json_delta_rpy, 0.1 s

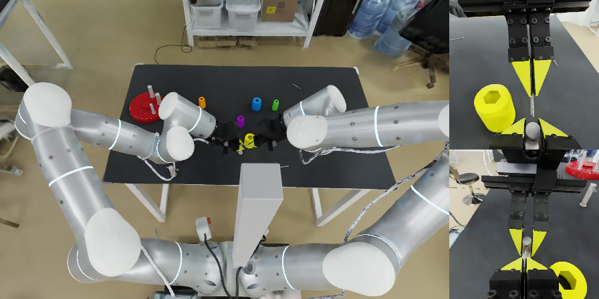R 459 -75 73, -7 70 -71, 100 10 0, 2. L 459 -28 51, -1 -70 -71, -100 1 0, 13. Camera -85 8 969, 50 3 -87, 4 -100 -1

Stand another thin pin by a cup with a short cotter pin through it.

{"right": {"grip": 0.00}, "left": {"position": {"x": 0.4, "y": 0.4, "z": -0.4}, "grip": 0.00}}
